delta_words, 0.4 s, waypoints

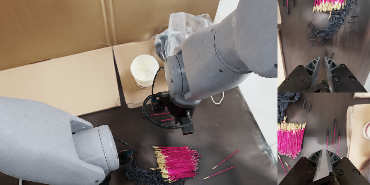R 102 811 294, -1 100 -1, -19 0 98, 9. L -93 787 149, -2 100 9, 29 9 -95, 13. Camera 845, 0 91 41, 100 0 0

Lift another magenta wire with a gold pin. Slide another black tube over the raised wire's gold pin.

R right 44 up 23 near 31 ccw 8 close 1 L left 2 down 21 near 8 tipnear 5 ccw 1 tipright 1 close 1
